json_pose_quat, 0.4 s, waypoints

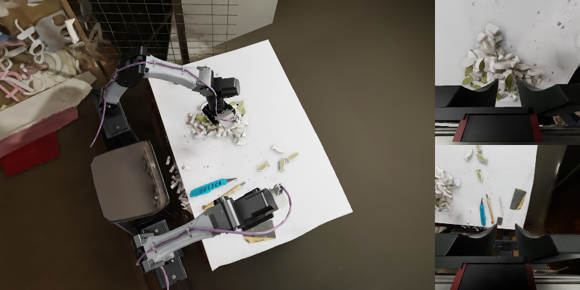R 316 -310 273, 48 2 -88, 2 -100 -1, 43. L 383 81 63, 6 -49 -87, -99 -16 2, 45. Camera 175 -382 1405, 12 26 -96, 92 -40 0
{"right": {"position": [0.316, -0.310, 0.273], "rotation": [0.008, -0.969, -0.010, -0.245], "gripper": 0.043}, "left": {"position": [0.383, 0.081, 0.063], "rotation": [0.175, 0.737, -0.624, 0.189], "gripper": 0.045}}

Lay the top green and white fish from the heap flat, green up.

{"right": {"position": [0.315, -0.310, 0.273], "rotation": [0.008, -0.968, -0.010, -0.249], "gripper": 0.044}, "left": {"position": [0.379, 0.083, 0.058], "rotation": [0.178, 0.741, -0.621, 0.181]}}
